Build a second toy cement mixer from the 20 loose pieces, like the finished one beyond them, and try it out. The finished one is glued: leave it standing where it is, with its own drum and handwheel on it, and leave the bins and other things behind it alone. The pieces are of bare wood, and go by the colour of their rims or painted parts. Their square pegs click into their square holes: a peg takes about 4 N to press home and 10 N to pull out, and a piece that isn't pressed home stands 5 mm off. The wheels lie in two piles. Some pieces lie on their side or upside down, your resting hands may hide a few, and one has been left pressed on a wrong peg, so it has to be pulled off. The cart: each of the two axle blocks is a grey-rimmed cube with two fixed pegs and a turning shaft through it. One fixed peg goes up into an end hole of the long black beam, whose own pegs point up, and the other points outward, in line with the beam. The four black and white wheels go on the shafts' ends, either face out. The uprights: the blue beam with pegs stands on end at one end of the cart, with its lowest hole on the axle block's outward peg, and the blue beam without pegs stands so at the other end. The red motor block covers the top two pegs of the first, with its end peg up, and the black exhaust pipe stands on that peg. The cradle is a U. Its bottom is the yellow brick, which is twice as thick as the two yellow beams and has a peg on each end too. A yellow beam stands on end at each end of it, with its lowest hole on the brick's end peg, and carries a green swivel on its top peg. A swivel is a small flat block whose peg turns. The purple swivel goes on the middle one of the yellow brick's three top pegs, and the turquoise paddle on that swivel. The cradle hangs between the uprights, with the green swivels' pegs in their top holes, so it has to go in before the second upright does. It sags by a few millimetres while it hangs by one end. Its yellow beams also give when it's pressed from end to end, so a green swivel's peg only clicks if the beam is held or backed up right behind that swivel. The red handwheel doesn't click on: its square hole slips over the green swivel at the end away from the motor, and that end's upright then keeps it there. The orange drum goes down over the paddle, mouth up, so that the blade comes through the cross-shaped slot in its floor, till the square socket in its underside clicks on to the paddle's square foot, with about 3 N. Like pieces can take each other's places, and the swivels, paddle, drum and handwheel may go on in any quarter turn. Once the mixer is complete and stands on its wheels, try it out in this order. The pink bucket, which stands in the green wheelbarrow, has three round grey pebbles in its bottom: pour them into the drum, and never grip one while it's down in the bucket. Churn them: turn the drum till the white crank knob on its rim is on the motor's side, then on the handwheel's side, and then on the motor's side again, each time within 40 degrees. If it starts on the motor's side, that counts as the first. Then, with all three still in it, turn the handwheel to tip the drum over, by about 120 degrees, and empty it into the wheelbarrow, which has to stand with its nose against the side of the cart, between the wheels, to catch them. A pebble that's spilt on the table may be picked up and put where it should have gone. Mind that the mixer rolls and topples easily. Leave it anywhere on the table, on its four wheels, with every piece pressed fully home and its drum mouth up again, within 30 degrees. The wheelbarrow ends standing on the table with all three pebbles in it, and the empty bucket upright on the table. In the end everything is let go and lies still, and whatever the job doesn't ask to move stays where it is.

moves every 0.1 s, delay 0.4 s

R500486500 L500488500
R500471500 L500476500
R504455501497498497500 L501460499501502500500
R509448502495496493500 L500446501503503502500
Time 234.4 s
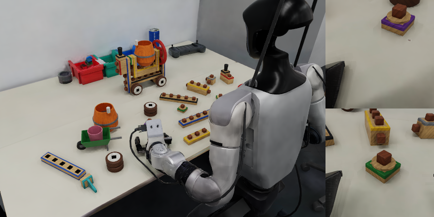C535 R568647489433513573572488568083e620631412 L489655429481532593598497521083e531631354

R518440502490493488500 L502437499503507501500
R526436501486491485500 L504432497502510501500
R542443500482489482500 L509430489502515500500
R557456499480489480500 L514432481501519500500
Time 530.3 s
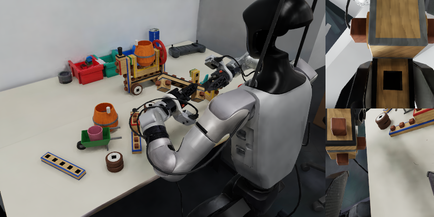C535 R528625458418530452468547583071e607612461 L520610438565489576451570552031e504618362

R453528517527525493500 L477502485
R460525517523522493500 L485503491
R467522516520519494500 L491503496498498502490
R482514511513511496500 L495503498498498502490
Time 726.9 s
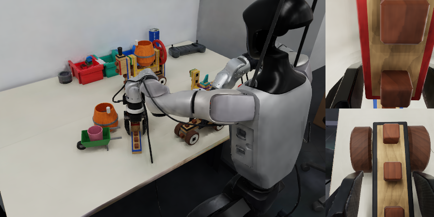C535 R523644434442570459439496579044e592592469 L476653434502600497599499515045e497598402

L501502499
L500502499
L501502498
L501502498
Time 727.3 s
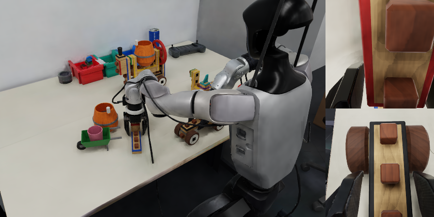C535 R523644435442570460439495579044e591593469 L476653434502600497599499515045e497598403

L501502499
L500502498
L500502498
L501502499
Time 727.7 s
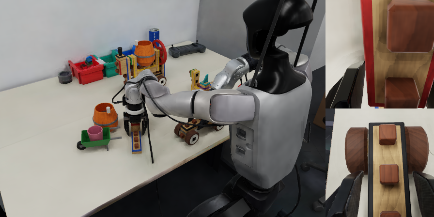C535 R523644435441570460439495579044e591593469 L476653434501600498599499515045e497598403

L501502498
L501502498
L501502498
L500502498
L500502498
L500502498
L500502498
L501502498
L501502499
L500502498
L500502498
L501502498
R500500500500499501460 L501502498500500498460
R500500500500499501460 L501502498500500498460
R500500500500500500469 L500502498500499499469
R500500501500500500469 L500502498500500499470
R500500501500500500469 L500502498500500499470
L501502498500500499470
L500502498
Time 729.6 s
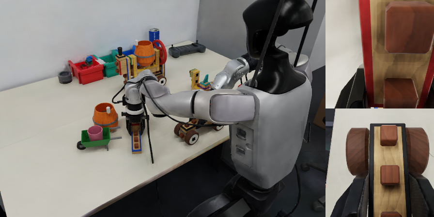C535 R523644435441570460439494579031e591593469 L476653434502600498599499515031e497598402

L500502498
L500502498
L500502498
L500502498
L500502498
L500502498
L500502498
L500502498
L500502498
L500502498
L501502498
L501502499
L500502498
L500502498
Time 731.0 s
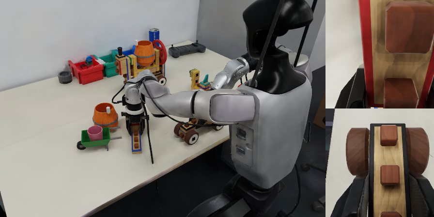C535 R522644435441570460439493579031e591593469 L476653434502600498599498514031e497598402

L501502498
L501502498
L501502498
L500502498
L500502498
L501489498
L501475498
L507459497507503496490
L512450499513507494490
L520444497522512490490
L528440501527517488490
L531452501532519487490
L534465503533521486490
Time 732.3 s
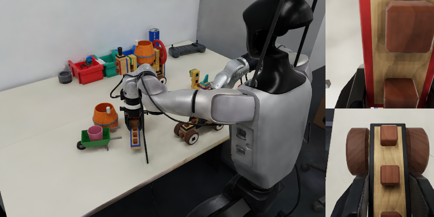C535 R522644435440570460439493579031e591593469 L475645432503600501599497514031e495594398

L533478503535521486490e507501445
L529478506538520488490e512496450
L530481506539520487490
L530480508540520487490
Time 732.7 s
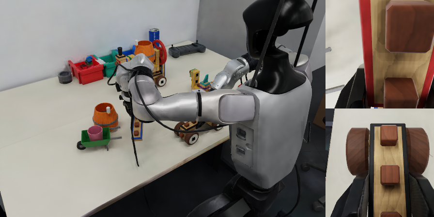C535 R522644435440570460439493579031e591593469 L483630426522593530598479494031e492588376

L527477507541520488490
L525477505541519488490
L521480501539517489490
L521485499538517488490
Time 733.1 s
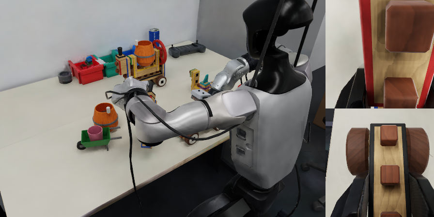C535 R522644435440570460439493579031e591593469 L490630423542575551591471469031e495588362

L520493495535516489490
L518501492533515490490
L516506491525512493490
L514507493520509494490
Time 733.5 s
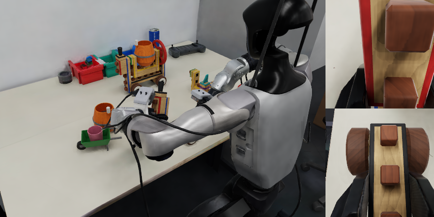C535 R522644435440570460439493579031e591593469 L500628423567535565574477436031e498596357

L513503499511506498490
L513500505506503499490
L509499505
L506497504
